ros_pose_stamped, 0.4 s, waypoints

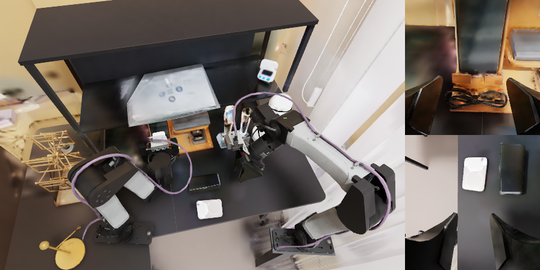R 164 -77 188, -33 70 -63, 94 23 -24, 44. L 325 223 104, 96 28 -6, 28 -96 -1, 87. Camera -163 26 874, 57 3 -82, 4 -100 0
right_pose: {position: {x: 0.1642, y: -0.0768, z: 0.1885}, orientation: {x: -0.597, y: -0.677, z: -0.171, w: 0.395}}
right_gripper: {position: 0.0440}
left_pose: {position: {x: 0.3249, y: 0.2231, z: 0.1038}, orientation: {x: -0.721, y: -0.098, z: -0.679, w: 0.101}}
left_gripper: {position: 0.0870}

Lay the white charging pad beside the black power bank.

right_pose: {position: {x: 0.1640, y: -0.0770, z: 0.1886}, orientation: {x: -0.597, y: -0.676, z: -0.171, w: 0.396}}
right_gripper: {position: 0.0433}
left_pose: {position: {x: 0.3387, y: 0.2217, z: 0.1065}, orientation: {x: -0.716, y: -0.093, z: -0.686, w: 0.094}}
